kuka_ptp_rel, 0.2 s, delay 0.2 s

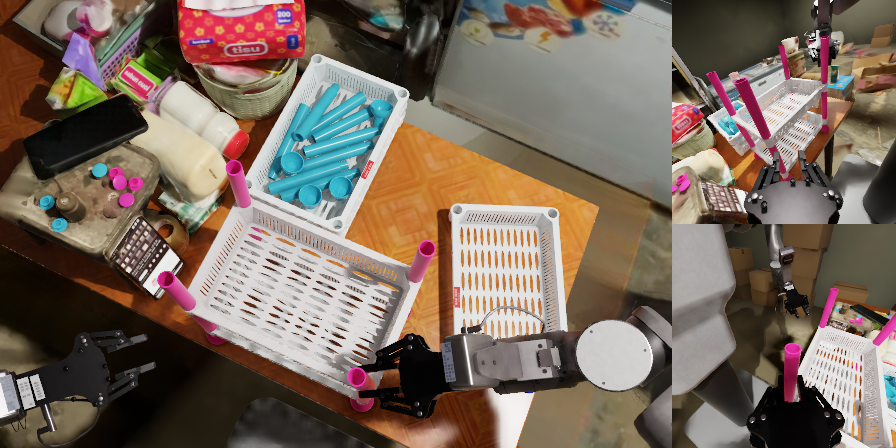R joints 92 49 -111 -105 63 -10 57, 258 16 278, -45 80 -41, 87 50 1, 19. L joints -34 121 118 -126 -13 -60 18, 174 281 228, 71 -65 -25, -70 -69 -18, 28. Camera 172 17 1018, 30 14 -94, 43 -90 0

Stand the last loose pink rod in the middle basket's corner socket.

R: PTP_REL {A1 -2.62, A2 0.09, A3 0.04, A4 2.37, A5 1.34, A6 -3.89, A7 1.52}
R: GRIP(0.0)
L: GRIP(27.4)
